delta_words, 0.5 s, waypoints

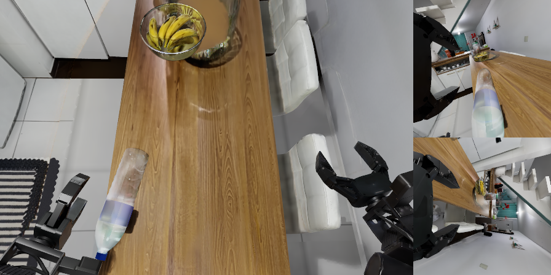R 352 617 255, -25 29 92, 97 1 26, 103. L -278 681 163, 20 43 88, -32 88 -36, 103. Camera 859, 4 92 40, 100 -4 0

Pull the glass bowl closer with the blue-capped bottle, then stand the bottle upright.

L right 26 down 35 near 39 tipaway 3 cw 20 tipleft 37
